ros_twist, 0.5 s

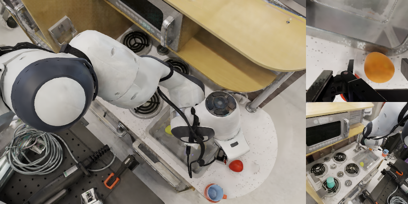R 631 -302 84, 11 -28 -95, 93 37 0, 70. Camera 332 -240 960, 26 26 -93, 70 -71 0

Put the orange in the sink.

twist: {linear: {x: 0.000, y: -0.001, z: 0.000}, angular: {x: 0.00, y: 0.00, z: -0.01}}
gripper: {position: 0.006}
